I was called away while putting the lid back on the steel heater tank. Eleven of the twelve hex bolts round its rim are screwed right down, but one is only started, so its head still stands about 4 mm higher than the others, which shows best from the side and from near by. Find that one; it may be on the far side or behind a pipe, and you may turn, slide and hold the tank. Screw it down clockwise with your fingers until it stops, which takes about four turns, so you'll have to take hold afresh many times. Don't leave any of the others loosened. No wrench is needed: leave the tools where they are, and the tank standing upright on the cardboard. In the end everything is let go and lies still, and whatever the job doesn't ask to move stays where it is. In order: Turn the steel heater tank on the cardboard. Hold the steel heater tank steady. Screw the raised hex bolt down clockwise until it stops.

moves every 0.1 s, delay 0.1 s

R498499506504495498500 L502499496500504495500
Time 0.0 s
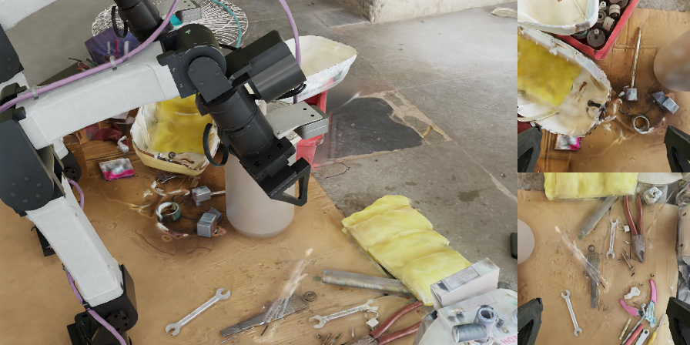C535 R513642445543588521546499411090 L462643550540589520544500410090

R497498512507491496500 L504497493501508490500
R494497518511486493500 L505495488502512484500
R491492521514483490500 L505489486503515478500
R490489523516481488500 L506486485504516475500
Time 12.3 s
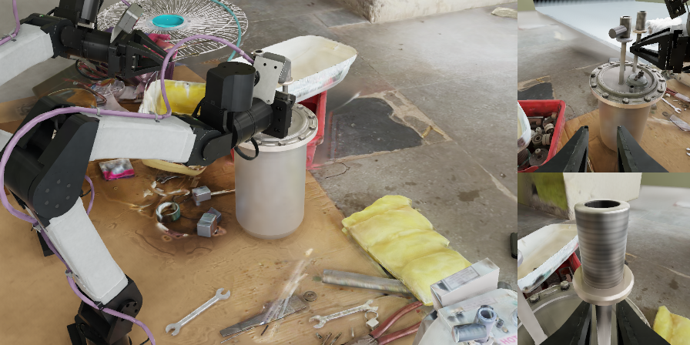C535 R517641510553516583584498446017 L462637534597517485485500401020

R473465518510463495490
R471467517509462496490
R470469516509462497490
R468470515508462498490
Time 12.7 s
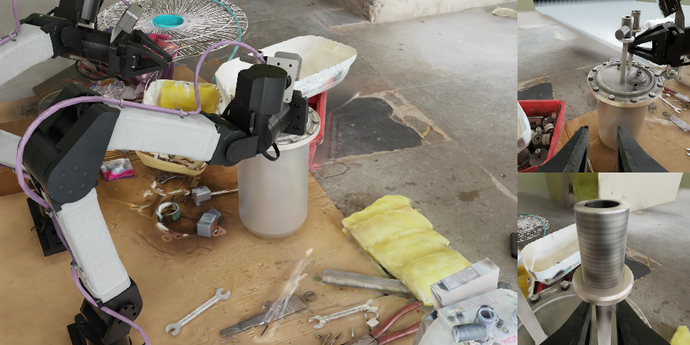C535 R519641513530515594595498470017 L462637534597517485485500401020

R467472513507463499490
R467473512507463499490
R468474509506466500490
R469475506506470501490
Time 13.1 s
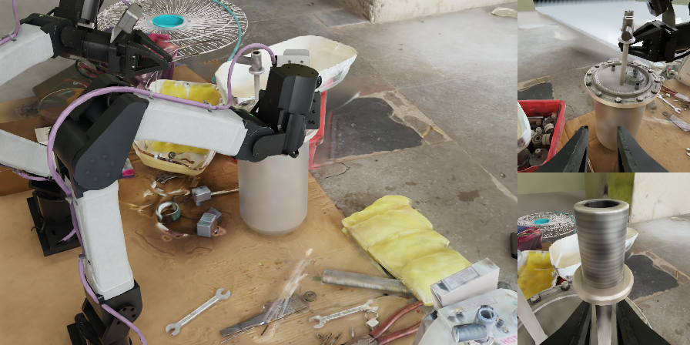C535 R519641516509515599600498491017 L462637534597517485485500401020

R471476503505476501490
R473476501505481502490
R475476500505484502490
R477477499505487503490
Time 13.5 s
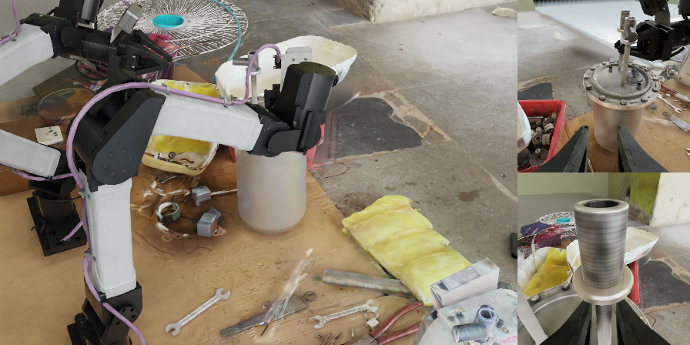C535 R517641518494514599600497507017 L462637534597517485485500401020

R477477499504488503490
R478477499504488503490
R478477499504489503490
R479477499504489503490
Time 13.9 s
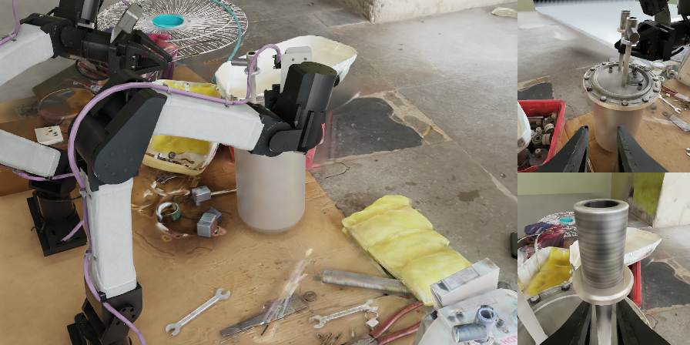C535 R517641518492514599600497509017 L462637534597517485485500401020

R480477499505490502490
R482476499505491501490
R486476500505493498490
R490476499506495496490
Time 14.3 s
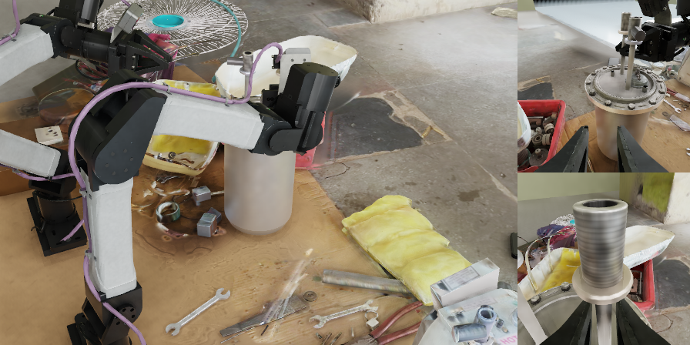C535 R514641518486514598599504514017 L462637534597517485485500401020

R495476499506497494490
R500477499506500492490
R502479499506501491490
R503483498505502491490
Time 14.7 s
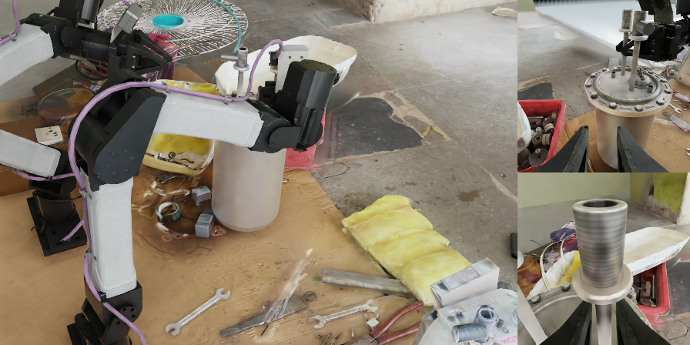C535 R511639519479512597598507520017 L462637534597517485485500401020

R502488498503502493490
R502493498502502496490
R502497499500502497490
R503501500
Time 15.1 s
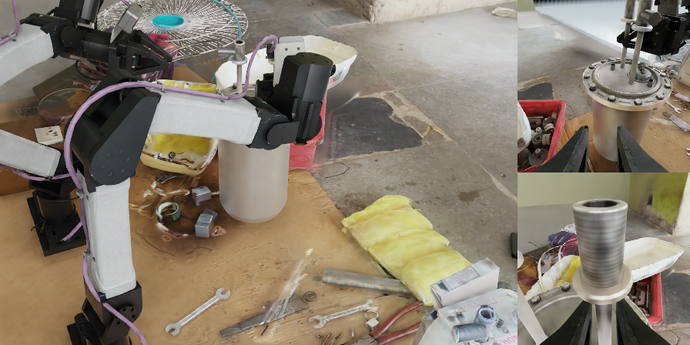C535 R510635518480509598598501520017 L462637534597517485485500401020

R503503500
R503503500
R503503500
R502503501
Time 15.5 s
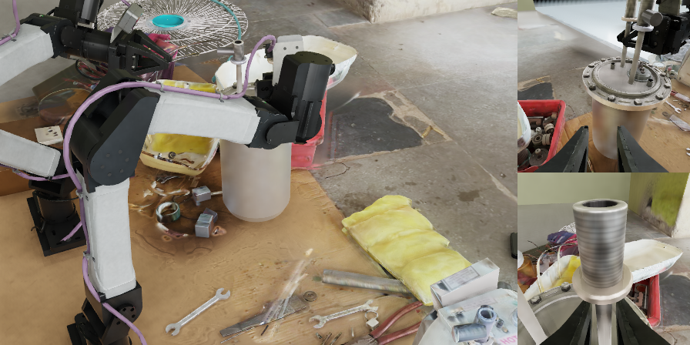C535 R510635518480509598598499520017 L462637534597517485485500401020

R502503501
R502502501
R502500500
hold
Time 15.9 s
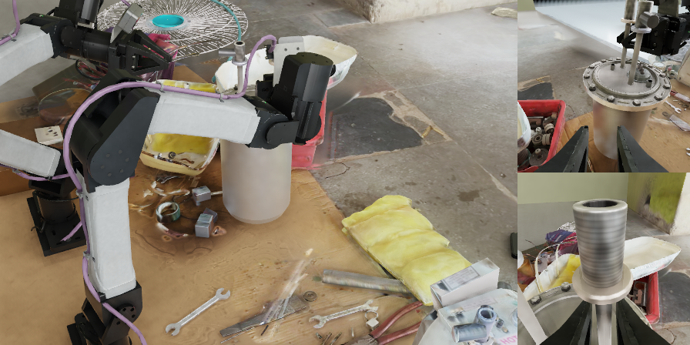C535 R511636518481510598598500519017 L462637534597517485485500401020

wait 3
R501502497501499499490
R502504495502499497490
R502507493502499497490
R503510491502499497490
R501513492
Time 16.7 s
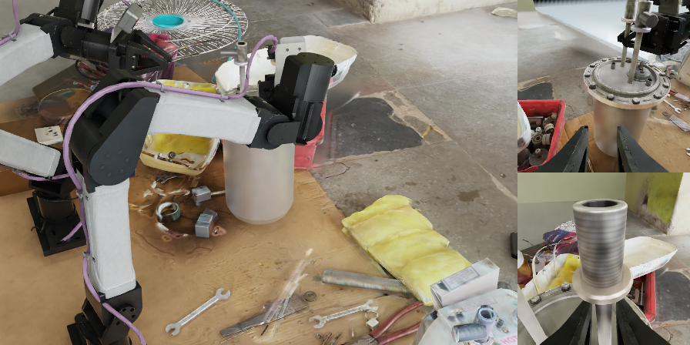C535 R512635518483510598598499517017 L462637534597517485485500401020

R498517494
R496522497499498501490
R496526498498499504490
R495526502497499504490
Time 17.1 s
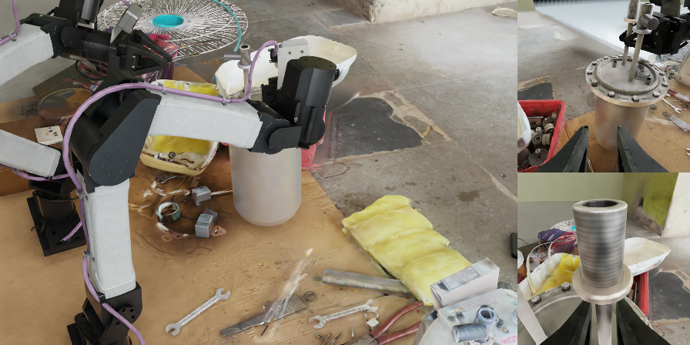C535 R514636516485509598599496516017 L462637534597517485485500401020

R495527505497500504490
R495526508497500504490
R495528511496501505490
R496526509496501505490
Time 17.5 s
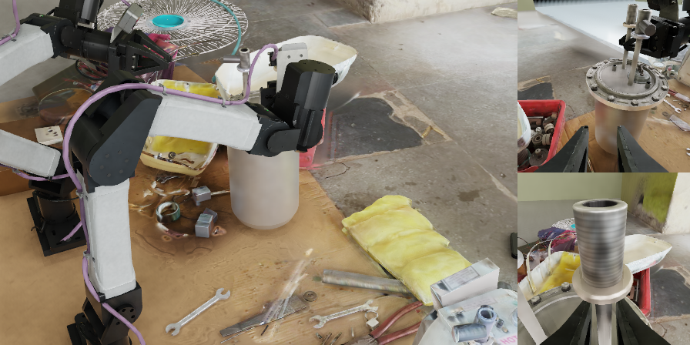C535 R513638517485510598599497515017 L462637534597517485485500401020

R498525506497500505490
R500528503496501506490
R502531502496502507490
R502534501495502507490
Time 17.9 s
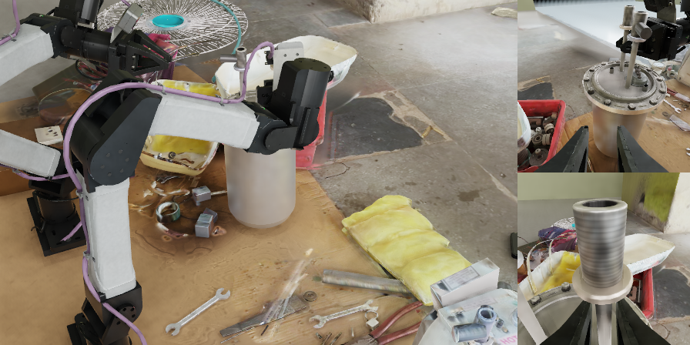C535 R512639518485511598599498515017 L462637534597517485485500401020

R502535501495501507490
R500526502497500506490
R500519502498499504490
R499514502499499503490
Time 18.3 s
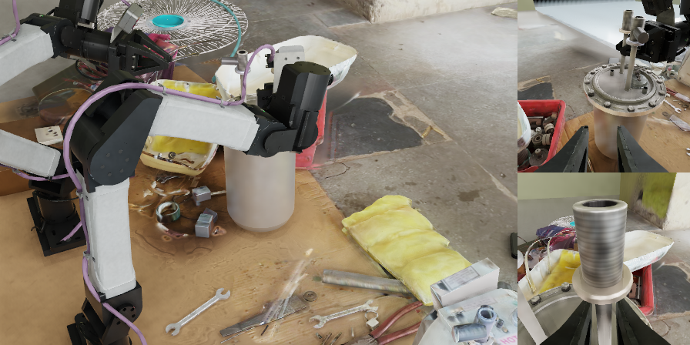C535 R512640518486512598599499514017 L462637534597517485485500401020

R498509502499498503490
R498509502499498503514
R498509502499498503507
R499509500499498502523
R500533497494499508514
R504557499489500515509
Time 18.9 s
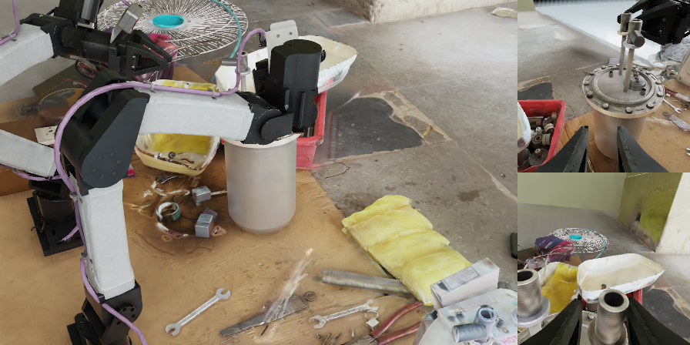C535 R511627518485503599598485515036 L462637534597517485485500401020

R507563501487501518500
R506564502486501518500
R507566502486501518500
R507566502486501518500
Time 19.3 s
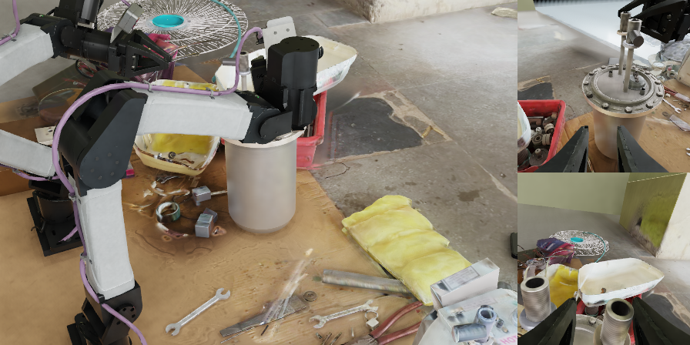C535 R510625518484502599597483516040 L462637534597517485485500401020

R507566502486501518500
R506565503486501518500
R506561503486501518500
R503549502488501516500
R500528500492501511500
